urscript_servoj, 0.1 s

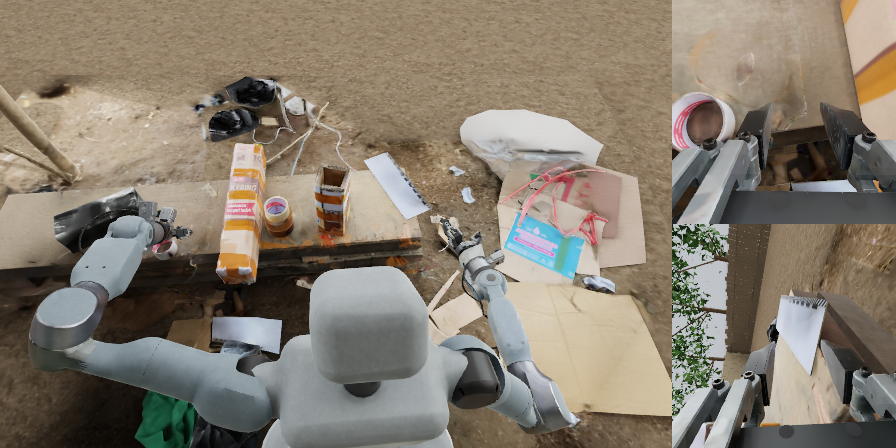R joints -75 48 36 94 116 -16 0, 575 -390 73, 95 24 -20, -13 -29 -95, 40. L joints -81 -26 143 -80 -106 29 16, 579 521 141, 54 -11 -84, -15 -99 3, 38. Camera -139 46 1186, 56 -3 -83, -8 -100 -2
servoj([-1.3058, 0.8325, 0.6262, 1.6385, 2.0170, -0.2849, 0.0065]) # right
rq_move(154) # right
servoj([-1.4081, -0.4521, 2.4895, -1.3975, -1.8426, 0.5058, 0.2746]) # left
rq_move(159) # left

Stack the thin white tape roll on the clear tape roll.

servoj([-1.2579, 0.8916, 0.5872, 1.5553, 2.0046, -0.2772, -0.0732]) # right
rq_move(153) # right
servoj([-1.3949, -0.4346, 2.5125, -1.3191, -1.7930, 0.4874, 0.3671]) # left
rq_move(157) # left
